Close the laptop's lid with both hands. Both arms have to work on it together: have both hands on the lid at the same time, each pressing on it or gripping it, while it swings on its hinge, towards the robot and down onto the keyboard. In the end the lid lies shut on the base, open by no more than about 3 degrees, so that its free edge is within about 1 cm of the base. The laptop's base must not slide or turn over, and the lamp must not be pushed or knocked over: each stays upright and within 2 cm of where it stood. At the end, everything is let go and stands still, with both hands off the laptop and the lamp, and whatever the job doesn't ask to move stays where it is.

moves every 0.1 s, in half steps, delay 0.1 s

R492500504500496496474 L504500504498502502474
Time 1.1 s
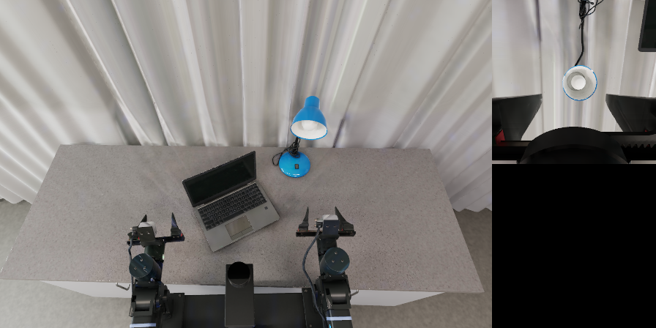C558 R555712341504505600400506503079 L425713342493509599400504492078

R486500509498494492474 L506500506498504506474
R458500528497480478485 L517498519495512518486
R438496541500470468500 L526494531493518526500
R411486559502454452500 L538490546490526538500
R394478573505444442500 L541484556490532546500
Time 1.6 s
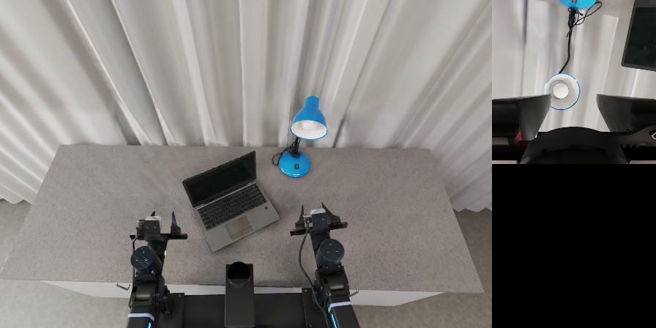C558 R543716350483515597406529480059 L430715349502519598401487505059

R385482586503436436500 L543486564487536551500
R387488588504434432500 L543490566485538553500
R391500590502432432500 L541498566485540555500
R393512591498432430500 L539506564483540555500
R399524591492434429500 L535514564481538555500
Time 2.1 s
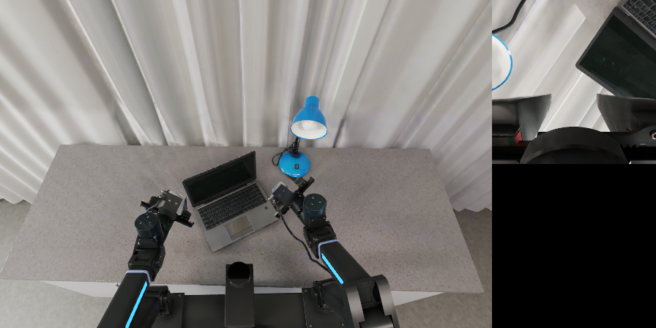C558 R522714371452532582448564444059 L439713364518535592417455534059

R405530587492436431500 L533516562479536553500
R418536580491442437500 L529518558481534549500
R424540574489446441500 L525522553482532545500
R439538563489452449500 L520522545484526537500
R449538551488458455500 L516522539486522533500
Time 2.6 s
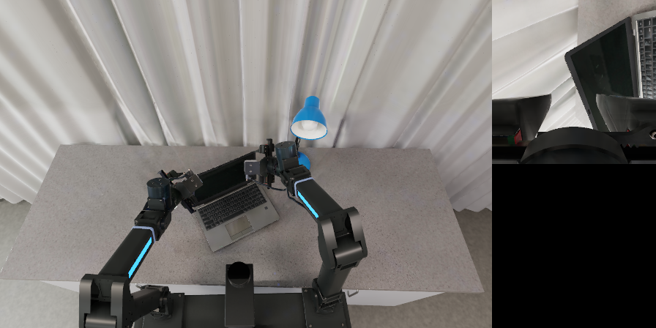C558 R504717395444561556510572431059 L447717379524556580450437559059

R464536536490468467500 L511518529489518525500
R473534527491476474500 L507516522491514520500
R485526513493486484500 L503512514493508512500
R490520503495492490500 L504508508496504508500
R494516498494496496500 L502506504
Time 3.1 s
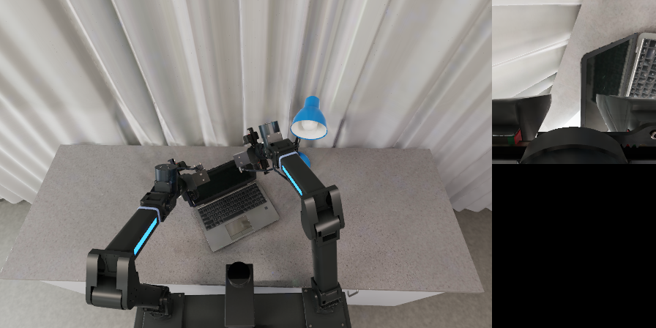C558 R499720403448573545534566433059 L449719383522563574465434567059

R494516498494498500500 L500504502
R496514496 L500504500
R496514496 L500504502
R496512496
R496512496
R496512496
R496512496
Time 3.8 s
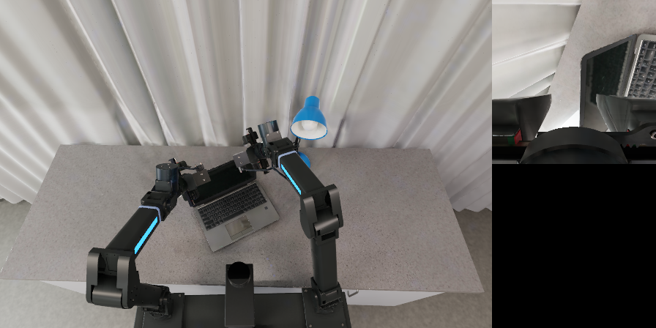C558 R499720403449573545535565433059 L449719384522564574465434567059

R496512496
R496510498
R496506498
R496502500
hold
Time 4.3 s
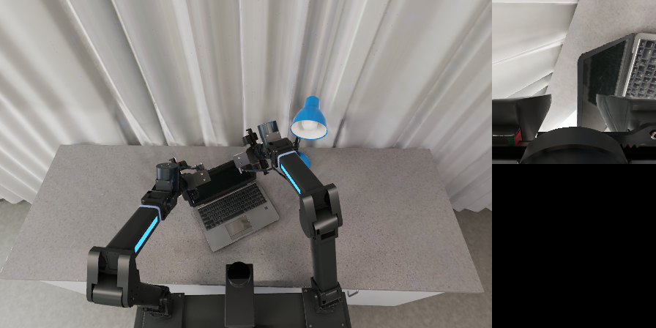C558 R499721402449574543535564432059 L449720384522564574465435567059

hold
hold
hold
hold
R498508500500498500495 L500506500498500498495
R498514502498498498495 L498514502498500498495
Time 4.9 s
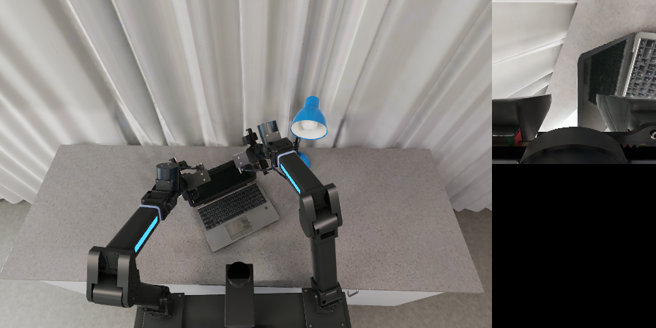C558 R498722402448574542535564431056 L449721384522564573466435568056

R496528506496500498492 L498526506496502498492
R496536508496500496492 L498536508496500496492
R495542510496500496492 L498544508494500496492
R497542514496500496492 L498546508494500496492
R499538514498500496492 L498540508496500496492
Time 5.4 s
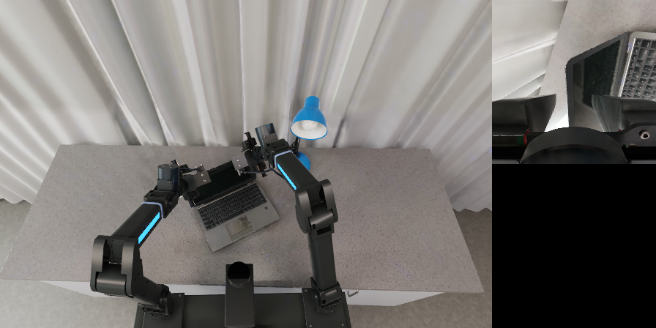C558 R497730404449577538536560428044 L448729386523567571465438570043

R499534512498500496492 L498536506496500496492
R502520508500500498492 L502522502498502496492
R504508502502500498492 L504512496498500496492
R513504483502500498492 L513504479500500498492
R522504463500500496492 L520502461500500498492
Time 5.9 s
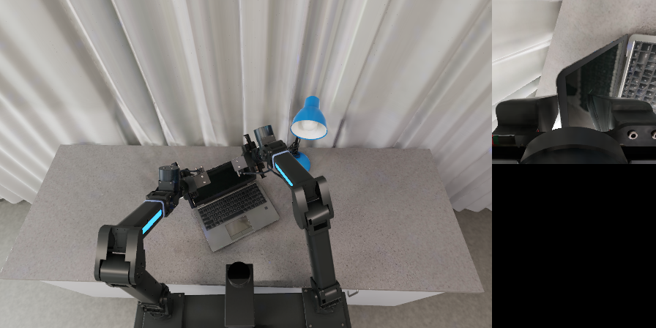C558 R497734404449577539536560429030 L448733386524567570464439571029

R533510440498500496492 L529510437496500498492
R538516426498500496492 L534516426496500498492
R542524420498500498492 L536526420498500500492
R542532420500500500492 L536534420500500502492
R538540426506500502492 L534542422504498504492
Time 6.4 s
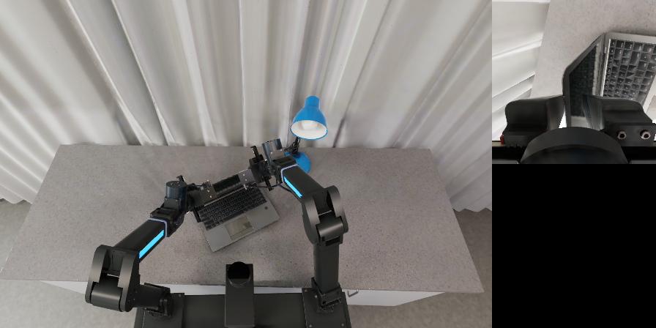C558 R505736389449576540535561429018 L456734371524565572465437569016

R536546430512498505492 L532546426510498507493
R533550436518498507494 L527552433514498507495
R531550442522500507495 L523552441520496509495
R526550453522500507495 L518550453520496507495
R522546461520500507495 L514544463520496505495
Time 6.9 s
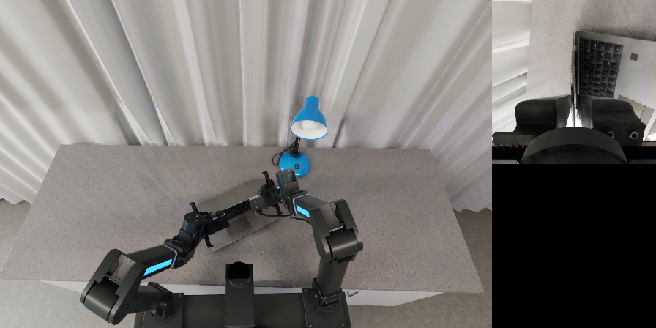C558 R512748373444565551531574440005 L464747354520556580471425560005

R518540471514500505500 L511536473514496503495
R515538475506500502500 L509532476506498500495
R513530481 L507524484500500498506
R511524487494502496506 L505518488494500496500
R509522488492502496500 L503516490492502496500
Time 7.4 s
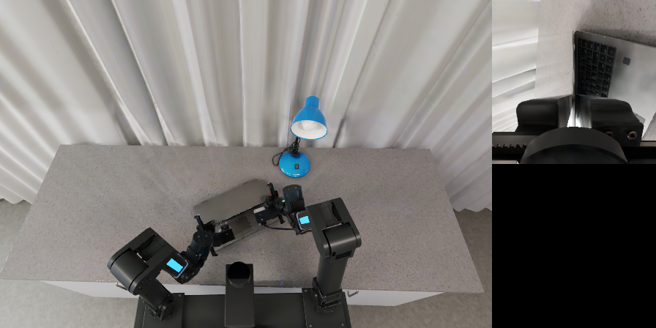C558 R513751371441559555528579446005 L465749352517550585472420552005

R509522488492502496500 L503516490490502495500
R509520488492502496500 L503516490490502497500
R509520488492504494500 L503516490490502497500
R509520488492504494500 L501516490492502498500
R509520488492504494500 L501516490492502498500
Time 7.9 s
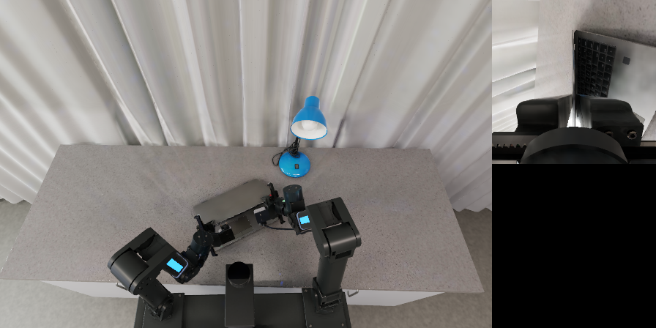C558 R513751370441559555528579446005 L465750352517550585472420553005

R509520488492504494500 L503516490492502498500
R509520488492504494500 L503516490492502498500
R513532479490504493540 L507526480490502495540
R518544469488504491540 L512538471486502495540
R522546461483502489540 L512538463482500491540
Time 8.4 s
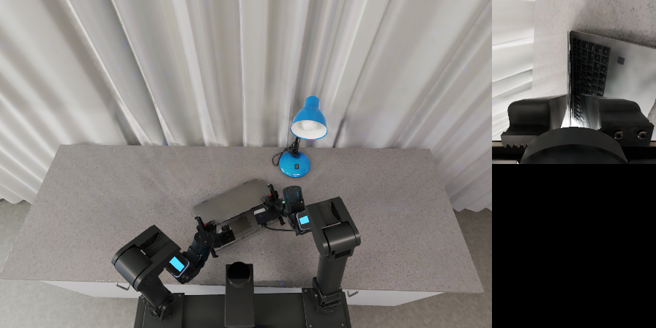C558 R514755368442562553529577443036 L466754349518554582472423557037

R524540461479502489522 L514532463481498489520
R526544457471500482510 L514536459471498484508
R526546453463500480500 L514540457463500482500
R526550453459502476500 L514546457459500480500
R526556455455502476500 L514550459457500480500
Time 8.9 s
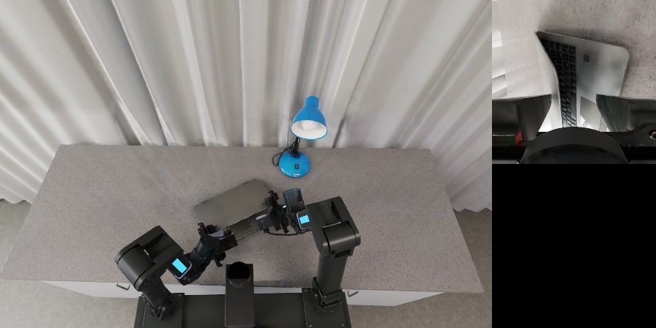C558 R518763360450579536537557427058 L470763342525569568463442572058

R524560459455500476500 L512554463455502480500
R522560461455500476500 L508556468455500480500
R518554467459500476500 L505550474459500480500
R515548473463500478500 L505542478463500482500
R513538477467500480500 L503532484469500484500
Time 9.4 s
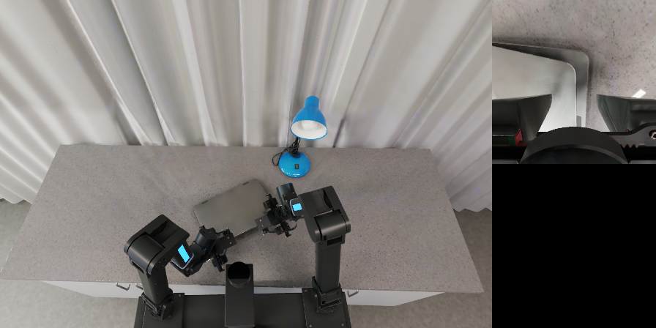C558 R520774356463592510543527414058 L472775337537582544456473586058

R513530479471500482500 L501526486473500487500
R513522481477500487500 L501520488480500491500
R513520481483500489500 L501516488484502493500
R511516483486500491500 L499512490490502495500
R511516483490500491500 L498510492494500498500
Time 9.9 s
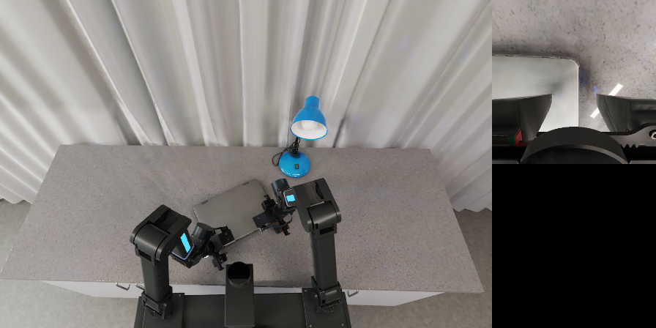C558 R520777356468595499544514411058 L473779336542584535455486588058

R511514485494500494500 L498508492
R511516485496500494500 L497510490
R511516485496500494500 L495510488
R511516485494500494500 L493510486494500502500
R511516485494500494500 L491510484494500502500
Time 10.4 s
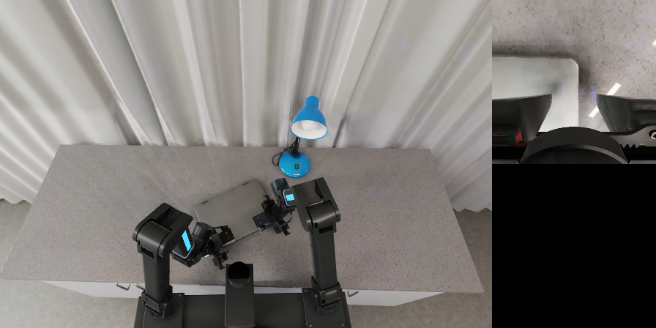C558 R520777356468595499544514411058 L474779337543583536455486588058

R511516485494500494500 L491510484494500504500
R511516485496498492500 L491510484494500504500
R513516483496498492500 L491510484494500504500
R513516483496498492500 L491510484494500504500
R511516483496498494500 L491510484494500504500
R513502483496498492500 L491498484494500504500
R513492483494498492500 L489486483494500504500
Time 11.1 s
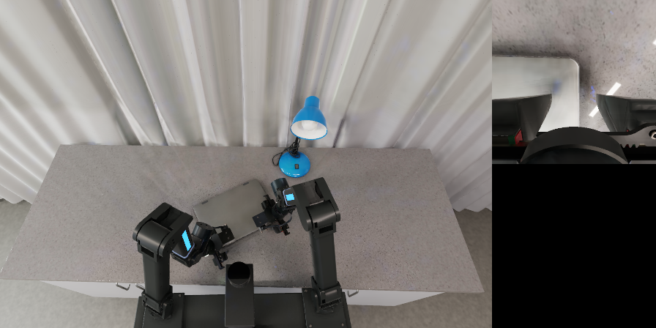C558 R520777355468595498544513411058 L473778336543584534455487588058

R521458481494500492500 L483452489
R525424483 L480424497
R537410482 L466414496
R551414473 L452420492494502502500
R558432467 L446436491494502502500
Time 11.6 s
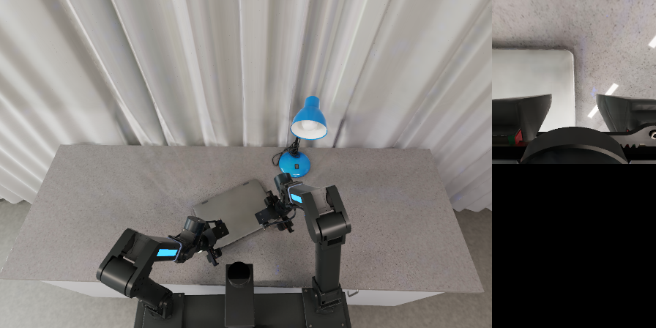C558 R527759353470595499544513411058 L465760338542584535453486587058

R556444467 L448448493494504502500
R542466472496496498500 L464468492496506500500
R525480479 L480480495
R513494485 L494490496
R507498488 L502492500
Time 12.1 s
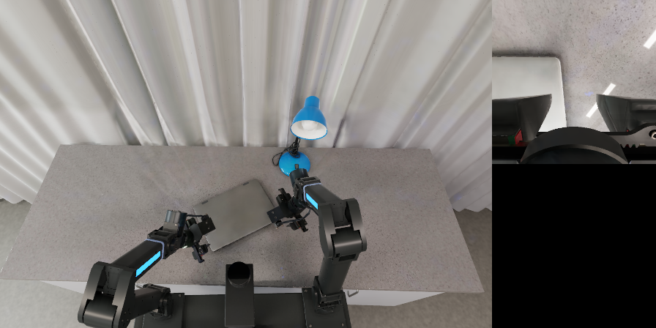C558 R534753350470595498544511411058 L459755337541585532455489588058

R505500490 L504494502
R504498492 L504494502
R504498492 L504494502
R504498492 L504494502
R504500494 L504496502
R504500494 L504494504
R502500494 L504496504
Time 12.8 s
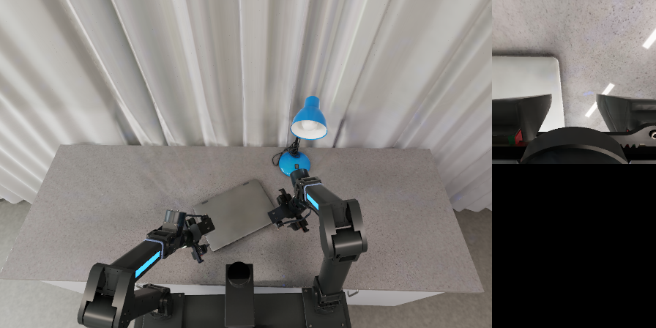C558 R534753350470595497544511411058 L459755337542585532455489589058

R502500494 L504496504
R502500494 L502498502
R502500494 L502496502
R502500494 L502496502
L502496502
L502498502
L502498502
L502498502
L504498502
L504496502
hold
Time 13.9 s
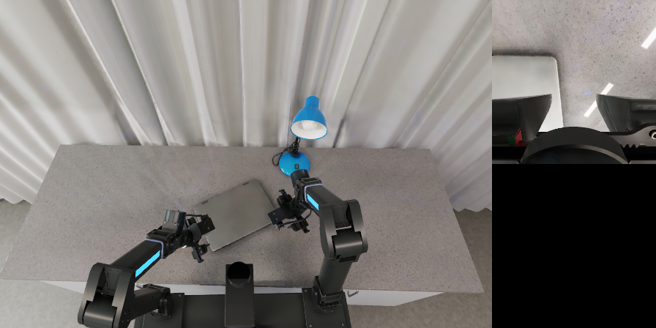C558 R534753349471596497545511411058 L459754337542585532455488589058

hold
hold
hold
hold
hold
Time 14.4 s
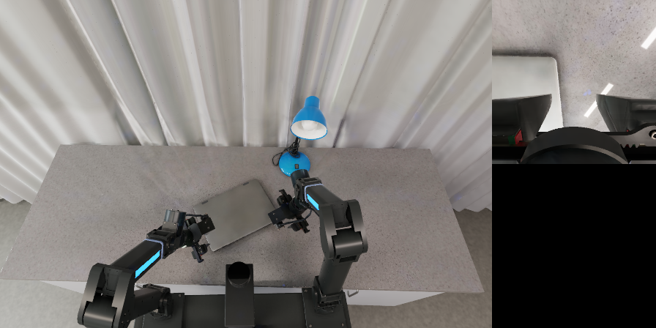C558 R534753349471596497545511411058 L459754337542585533455488589058

hold
hold
hold
hold
hold
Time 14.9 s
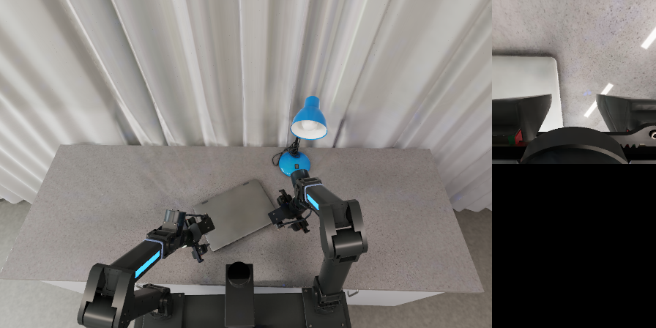C558 R534753349471596497545511411058 L459754337542584533455488589058

hold
hold
hold
hold
hold
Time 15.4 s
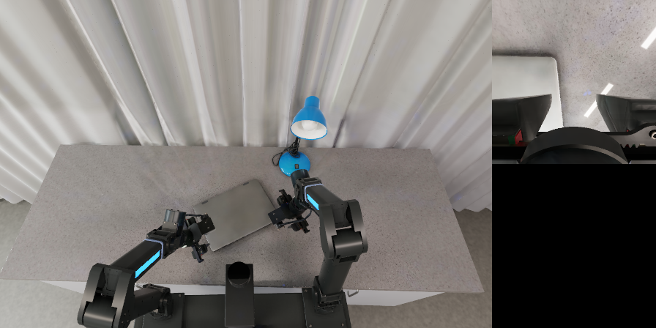C558 R534753349471596497545511411058 L459754337542584533455488589058

done
